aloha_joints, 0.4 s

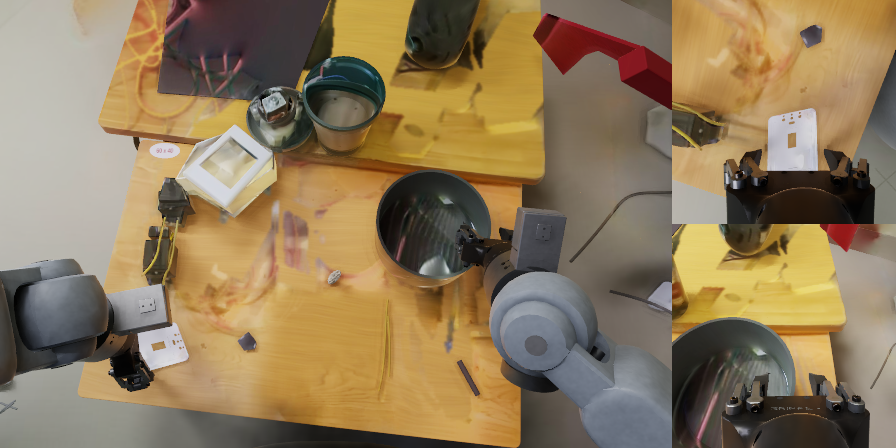R joints -32 44 -23 105 101 -31 66, 550 -220 71, 57 -6 -82, -10 -99 0, 49. L joints -49 -61 135 -103 -77 23 14, 393 253 12, 0 -1 -100, -98 -22 0, 76. Camera 299 0 850, 32 -2 -95, 0 -100 2
[-0.855, -1.069, 2.349, -1.796, -1.346, 0.397, 0.245, 0.75, -0.563, 0.771, -0.393, 1.833, 1.757, -0.545, 1.160, 0.48]

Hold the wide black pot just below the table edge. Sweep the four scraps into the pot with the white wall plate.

[-0.842, -1.093, 2.363, -1.784, -1.365, 0.374, 0.233, 0.74, -0.494, 0.771, -0.499, 1.760, 1.756, -0.491, 1.102, 0.47]
